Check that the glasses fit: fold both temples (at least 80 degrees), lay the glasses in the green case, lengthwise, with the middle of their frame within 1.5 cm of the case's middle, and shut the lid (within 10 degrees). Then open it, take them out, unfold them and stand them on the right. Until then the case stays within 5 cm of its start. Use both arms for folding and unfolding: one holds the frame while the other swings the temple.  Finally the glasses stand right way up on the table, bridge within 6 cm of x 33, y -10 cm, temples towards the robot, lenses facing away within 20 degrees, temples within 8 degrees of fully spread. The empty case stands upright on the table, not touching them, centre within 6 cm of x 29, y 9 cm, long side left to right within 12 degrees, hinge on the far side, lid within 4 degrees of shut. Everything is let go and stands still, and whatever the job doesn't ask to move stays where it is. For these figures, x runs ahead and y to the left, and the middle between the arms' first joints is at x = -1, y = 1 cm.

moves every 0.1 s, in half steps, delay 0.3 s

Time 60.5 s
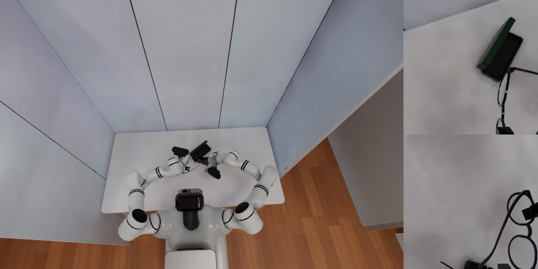C561 R491830381445579526428439534000e578755327 L469830369507595530595503469003e415765325

R464506428
R468506426
R474504427
R479504433
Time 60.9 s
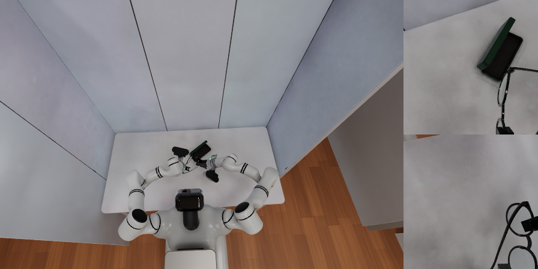C561 R486831369445579526429439535000e579759324 L469830369507595530595503469003e415765325

R484504453
R488502465
R499496488
R506492500
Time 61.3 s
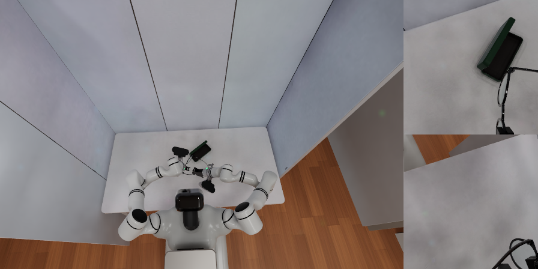C561 R481831357445579526428439535000e579762322 L469830369507595530595503469003e415765325

R525472519504500504500e527486487
R536452532506500508500e545470480
R539460530502504508500
R531470524502504504500
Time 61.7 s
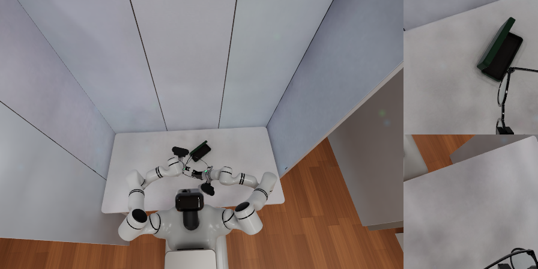C561 R482828357443578525429438532000e580762320 L469830369507595530595503469003e415765325

R519486513
R508496506
hold
hold
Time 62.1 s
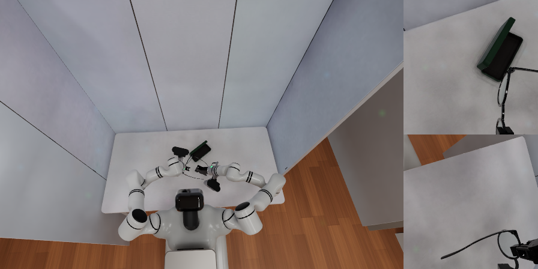C561 R488821362441576528432435532000e586758318 L469830369507595530595503469003e415765325

hold
R516502499
R530502498
R565506491
R589506487
R611512484 L512506499500510500498
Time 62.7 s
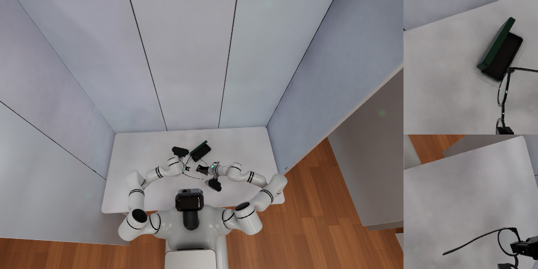C561 R490822361441576527432435532000e590755314 L469830369507595530595503469003e415765325

R615510482 L522510495500520500498
R619512482498506500500e543462412 L539518490500534500498
R621512482496506500500e531476411 L551522487500544500498
R617514476494506500500 L559524485500546498498
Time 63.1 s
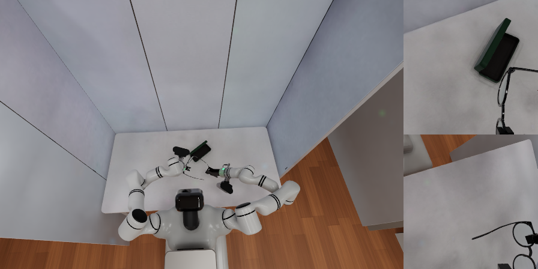C561 R509823357440575527431434530000e599748302 L471830369509595530593503462003e415765325

R615514476494506502500 L561526485500548500498
R599512477496506502500 L561532485498550500498
R585510478496506502500 L563534485498550500498
R553506485 L561544485500548500498
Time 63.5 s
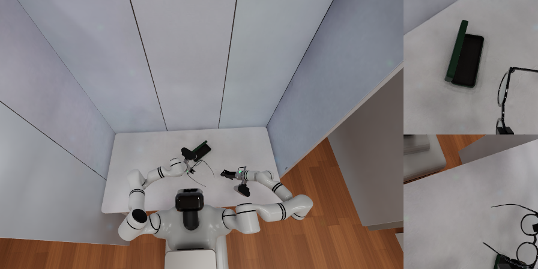C561 R533824354440575528431434530000e604743287 L482835367519595527574504432003e417764326

R526504491 L565550483500548498498
R506500496 L561554483498544498498
L557552483498542500498
L543550484500530500498
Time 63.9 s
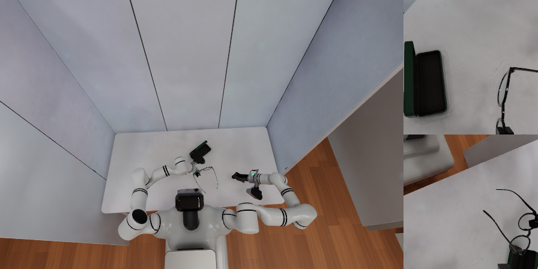C561 R545825351440575528432434532000e605743279 L494844365527595518543505410003e423764327

L531546488498520498498
L514538491498510500498
L508528492
L504518494
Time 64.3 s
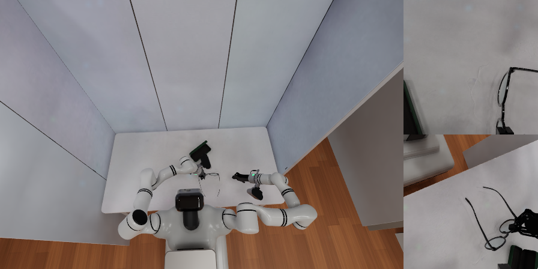C561 R546826351440575528432434532000e605743279 L503855363531595511520505402003e431766326

L498512496e500490508
L498506496e498488508
hold
hold
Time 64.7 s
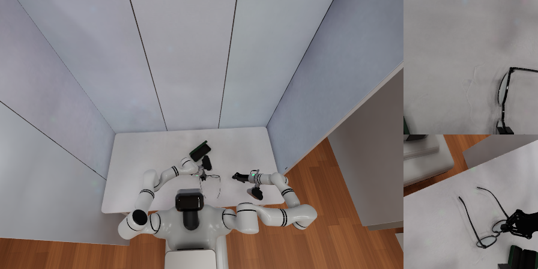C561 R546826351440575528432434532000e605743279 L504858362531594511519505402003e434766326

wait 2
L500502498500500500522
L500502500500500500522
L500500500500500500516
hold
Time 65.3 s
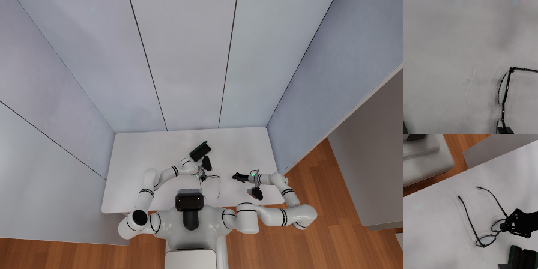C561 R546826351440575528432434532000e605743279 L504858362531594511519505402007e433765327

hold
hold
hold
hold
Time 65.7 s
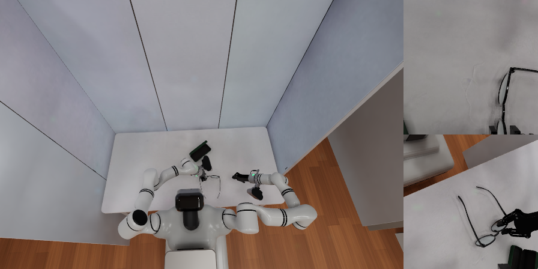C561 R546826351440575528432434532000e605743279 L504858362531594511519505402023e433765327

L498498500
L494484498
L488474497
L477466511502494496500
L469460524502488492500e443482511
L457476558507474482500e428498496
L452494584511464473500
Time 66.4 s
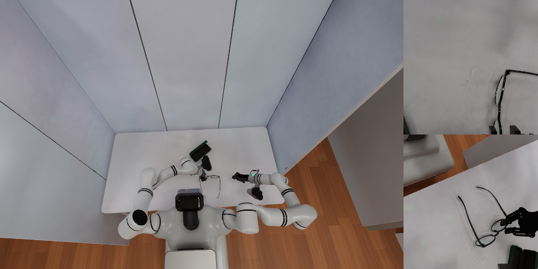C561 R546826351440575528432434532000e605743279 L502852362533594512522505403023e426765327

L445516589511460473500
L454524586510460470500
L460530576507464472500
L464534568507466474500
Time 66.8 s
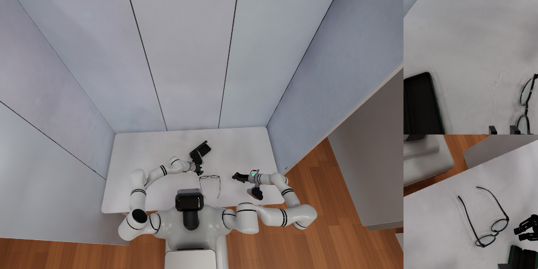C561 R546826351440575528432434532000e605743279 L494851376544586526543506410023e417767324

L480526545505474480500
L487518527501482486500
L497506514500492492500
L500502504
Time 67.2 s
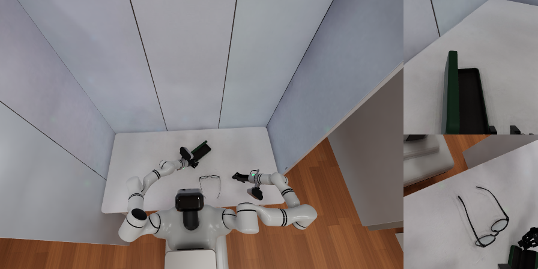C561 R546826351440575528432434532000e605743279 L486857391550576542563501423023e413773317

hold
hold
hold
L504506502
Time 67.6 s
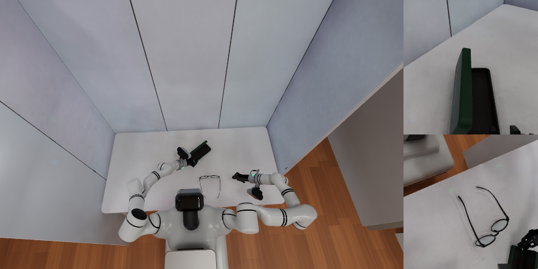C561 R546826351440575528432434532000e605743279 L486857392551574544565500424023e414775316

L508512506
L517520513
L525524517
L527522511
L528518507
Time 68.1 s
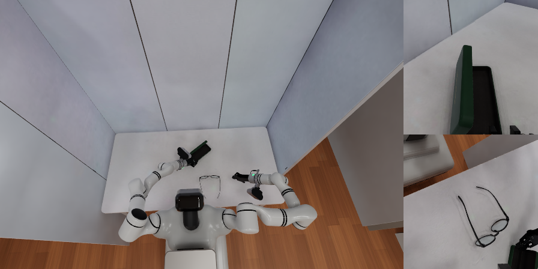C561 R546826351440575528432434532000e605743279 L486860394550575544565501424023e418775317

L520512505
L518506503
L510502503
L506498498
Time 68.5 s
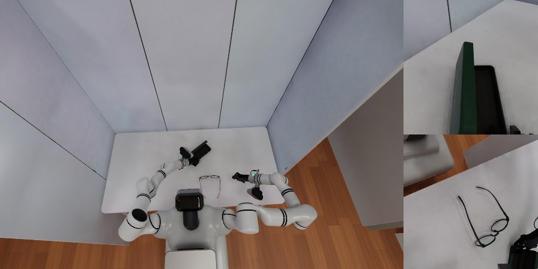C561 R546826351440575528432434532000e605743279 L490865397550574544566500425023e427775318

L504498498
hold
hold
hold
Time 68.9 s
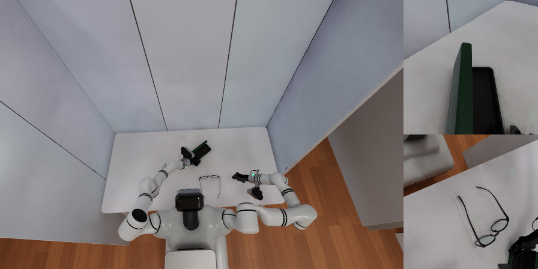C561 R546826351440575528432434532000e605743279 L491865397551574544566499425023e430775319

hold
L500500500500502502477
L500500500500502502477
L500500500500500500488
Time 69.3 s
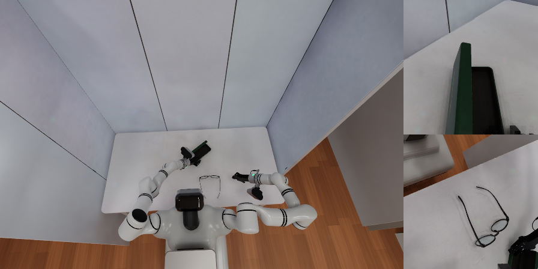C561 R546826351440575528432434532000e605743279 L491865397551574544566500425023e430775319

hold
hold
hold
hold
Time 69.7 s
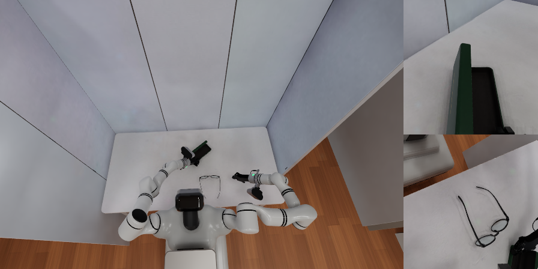C561 R546826351440575528432434532000e605743279 L492865397551574544565500424006e430775319

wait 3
L498498500
hold
L498494500
L496490498
L490488493
L484490493
L482494497502502502496
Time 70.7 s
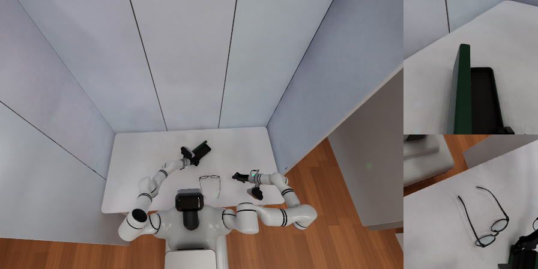C561 R546826351440575528432434532000e605743279 L491864396551575543566499425005e427775319

L486496497
L496496498
hold
L502496502
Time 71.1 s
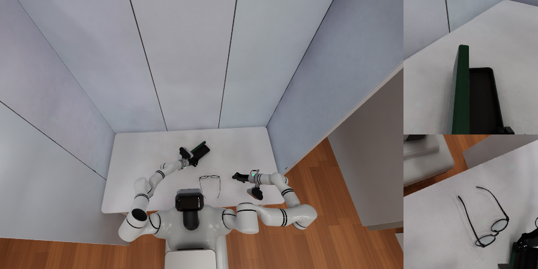C561 R546826351440575528432434532000e605743279 L489863394551575543565500424005e422775318

L502496502
L502498502
hold
hold
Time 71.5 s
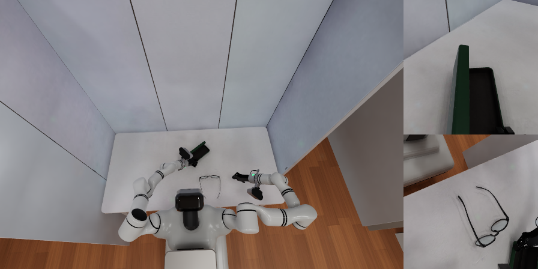C561 R546826351440575528432434532000e605743279 L488863394550575543565500424005e421775318

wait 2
L492498494502502498496
L483498485502504498496
L458500468500506500496
L442502453498510502496
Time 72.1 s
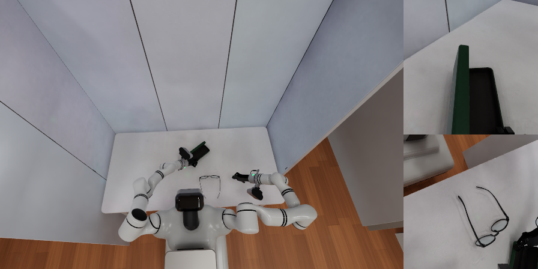C561 R546826351440575528432434532000e605743279 L489862394552574543564500423005e419776317

L431508446498512504496
L431506444500514502496
L437506439498516500496
L439506439496516500496
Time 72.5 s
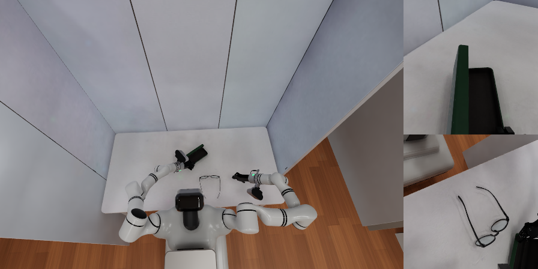C561 R546826351440575528432434532000e605743279 L480861386554574539558501419005e409777311

L443502437498518500496
L445502435498520500496
L447502433498522500496
L449500433498522500496
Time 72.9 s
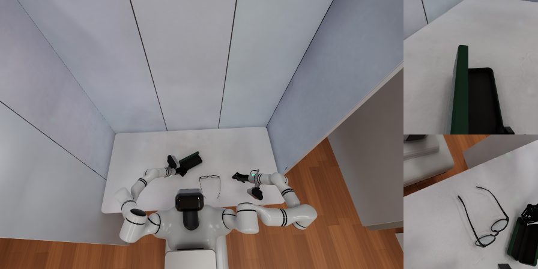C561 R546826351440575528432434532000e605743279 L469862373559574531546501411005e399777304

L454500430498524500496
L456502428498526500496
L461502432498524500496
L465502438498522500496
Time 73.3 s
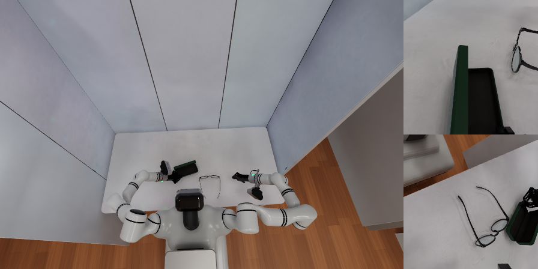C561 R546826351440575528432434532000e605743279 L459862359564574520529501404005e392776298

L472502451498520500496
L478504459498516500496
L487508473498510500496
L493512484
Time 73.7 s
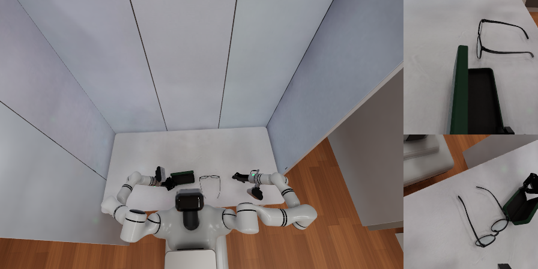C561 R546826351440575528432434532000e605743279 L452863347566575508511501401005e389775295

L498510492
L500508494
L500506494
L500504494
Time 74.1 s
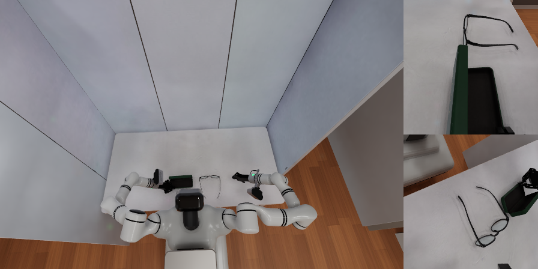C561 R546826351440575528432434532000e605743279 L450864344566575505507501400005e388774295

L500504494
L500504494
L500504494
L500504496
L500502496
L500502496
L500502496
L500502496
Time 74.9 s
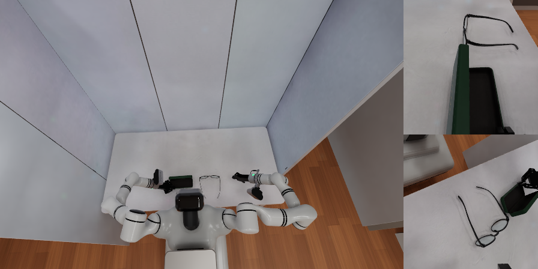C561 R546826351440575528432434532000e605743279 L450864343567574505507500400005e389775295

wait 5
L500500498500502500514
L500500498500502500512
L500498500500500500509
L500496506
L500498506
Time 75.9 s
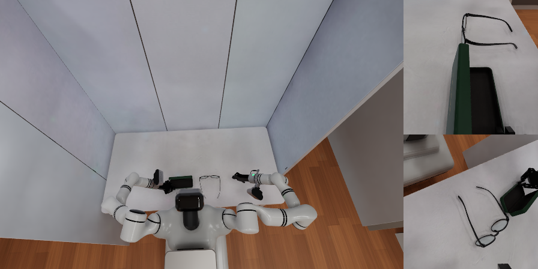C561 R546826351440575528432434532000e605743279 L450865342566575504506500400015e389775295

L498498504
L494492504
L488484503
L482462501502500506500
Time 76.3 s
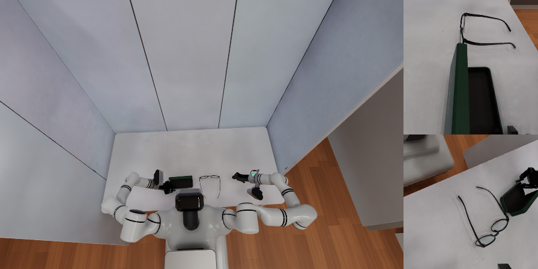C561 R546826351440575528432434532000e605743279 L450865342566575504506500400016e388774295

L480442499505498514500
L491424512515498529500
L503416520518498539500
L521426553522502537500
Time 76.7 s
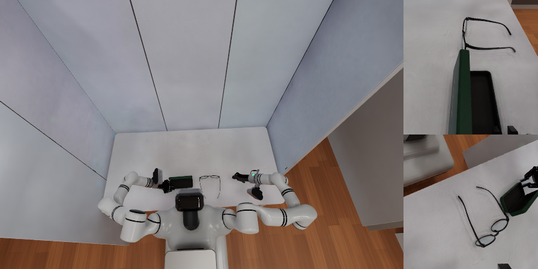C561 R546826351440575528432434532000e605743279 L449857343564577506508502400016e384769295

L526446581522504535500
L527470594519504523500e546498580
L525492597513504513500e555512567
L513522569504500506500
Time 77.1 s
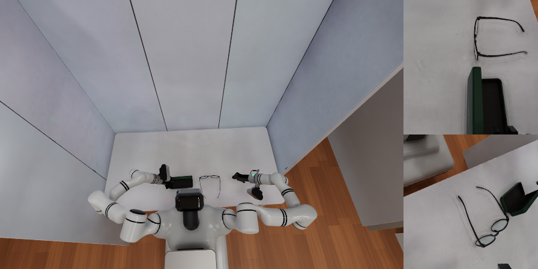C561 R546826351440575528432434532000e605743279 L452843352541590517510514402016e380760301

L512532547
L506534506
L509526480
L506518468
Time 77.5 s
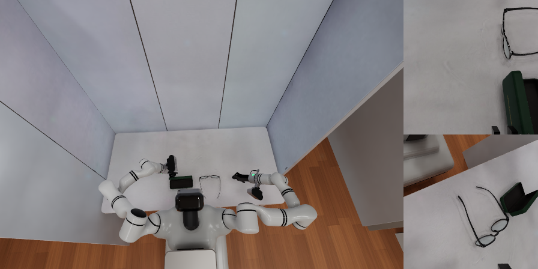C561 R546826351440575528432434532000e605743279 L454845368536591522507521402016e387761311

L504508470
L503506472
L499506474
L497506472
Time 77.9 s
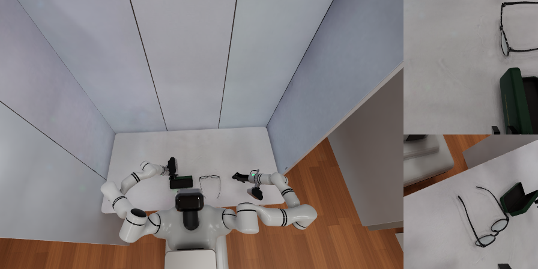C561 R546826351440575528432434532000e605743279 L456849363536591522507520402016e387763309

L497504474
L491492472e489506475
L484478469e481498473
L459464472
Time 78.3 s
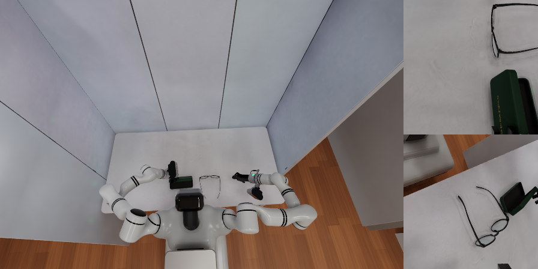C561 R546826351440575528432434532000e605743279 L456849357537591522507521402016e384764305

L439456475
L421456480
L413456480
L427464484
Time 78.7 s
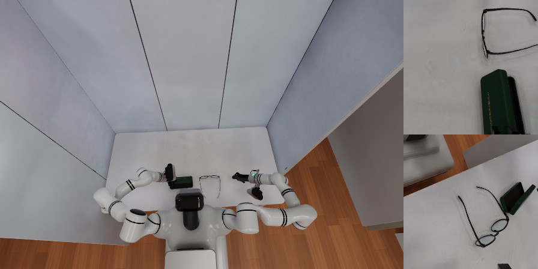C561 R546826351440575528432434532000e605743279 L450842352537590522506521402016e379760299

L449476487
L474488493e491494482
L490496497e500506492
L502502496
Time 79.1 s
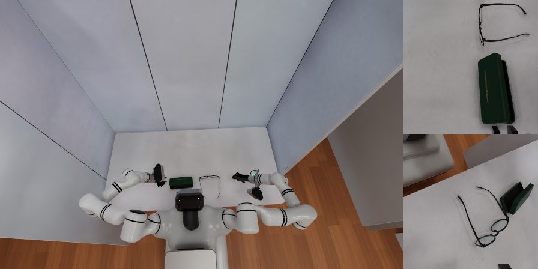C561 R546826351440575528432434532000e605743279 L436835349536591522506521402016e372752292

hold
hold
hold
hold
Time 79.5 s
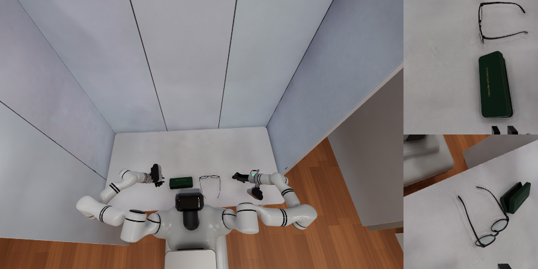C561 R546826351440575528432434532000e605743279 L435834349536591522507521402016e371752290

hold
hold
hold
hold
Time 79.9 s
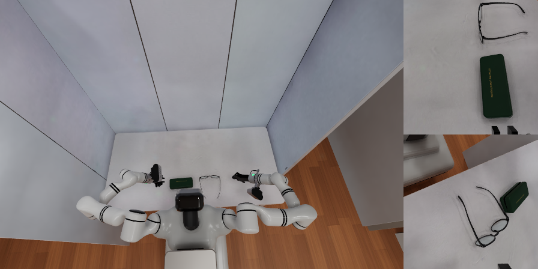C561 R546826351440575528432434532000e605743279 L435834349536591522507521402016e371752290

R500500500500500500532 L500500500500500500517
R500500500500500500532 L500500500500500500517
R500500500500500500523 L500500500500500500510
R500500500500500500506
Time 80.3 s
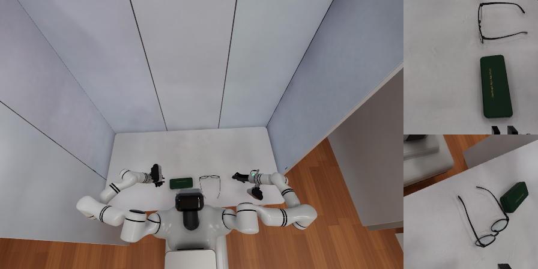C561 R546826351440575528432434532008e605743279 L435834349536591522507521402022e371752290

hold
hold
hold
hold
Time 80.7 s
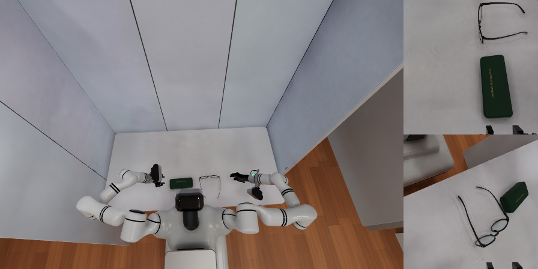C561 R546826351440575528432434532031e605743279 L435834349536591522507521402032e371752290

hold
hold
hold
hold
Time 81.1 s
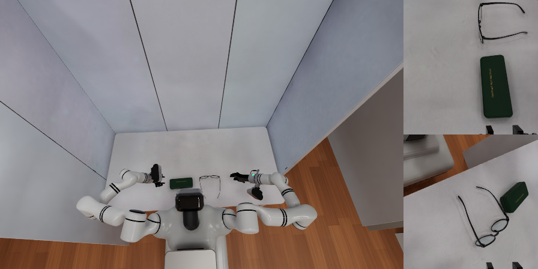C561 R546826351440575528432434532031e605743279 L435834349536591522507521402032e371752290

hold
hold
hold
hold
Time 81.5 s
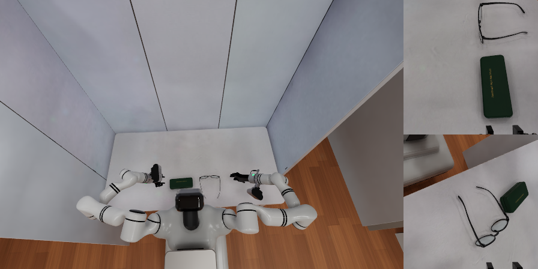C561 R546826351440575528432434532031e605743279 L435834349536591522507521402032e371752290

hold
hold
hold
hold
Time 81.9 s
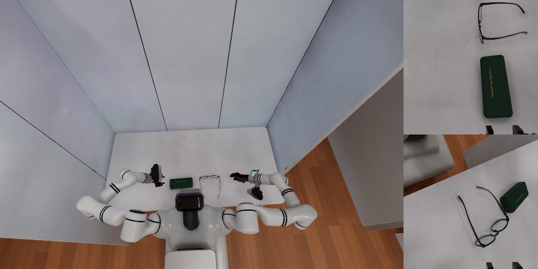C561 R546826351440575528432434532031e605743279 L435834349536591522507521402032e371752290

done
